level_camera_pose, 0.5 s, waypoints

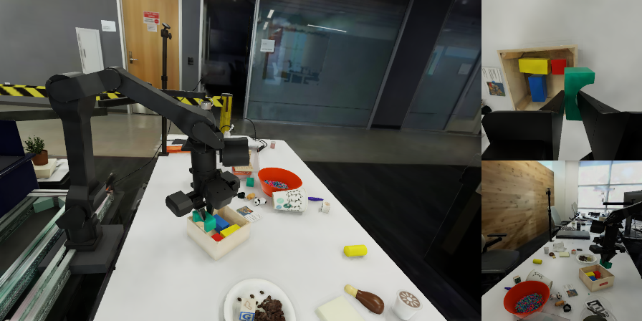R -47 388 498, 8 99 6, -73 10 -68, 13. Camera 499, 5 41 91, 99 -11 0
R488597375508599506427510432013

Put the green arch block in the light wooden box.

R490598386509599509432512428000
